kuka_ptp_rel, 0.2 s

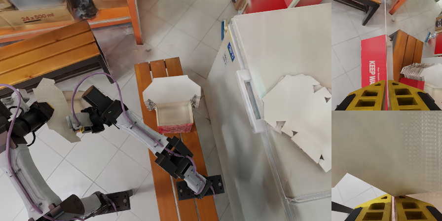R joints 43 120 108 -40 -44 -48, 305 229 408, -14 81 -56, 96 24 11, 2. L joints 26 91 102 -68 28 -10, 367 305 508, 63 -21 -74, 29 -83 48, 2. Camera 75 -68 1222, 29 -5 -96, -16 -99 0

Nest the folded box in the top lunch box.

R: PTP_REL {A1 0.04, A2 0.01, A3 0.05, A4 -0.04, A5 0.16, A6 0.12}
R: GRIP(1.0)
L: PTP_REL {A1 0.04, A2 0.08, A3 -0.06, A4 -0.30, A5 0.09, A6 0.03}
L: GRIP(0.9)
